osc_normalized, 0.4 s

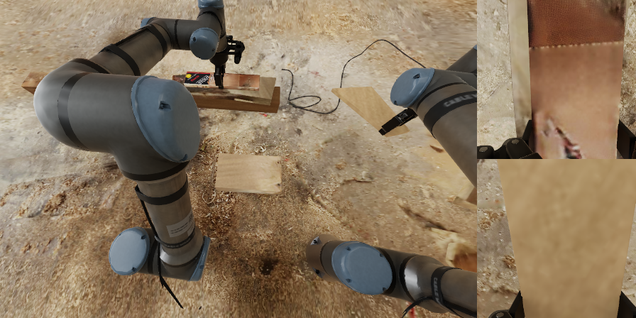R 436 -497 200, 0 0 -100, 52 -85 0, 83. L 683 128 141, -1 0 -100, -100 4 1, 74. Camera 69 2 769, 36 4 -93, 6 -100 -2

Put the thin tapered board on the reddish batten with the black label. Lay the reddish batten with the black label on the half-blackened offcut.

[0.000, 0.000, 0.000, 0.000, 0.000, 0.000, 0.03, -0.001, 0.000, -0.026, 0.000, 0.000, 0.000, 0.22]
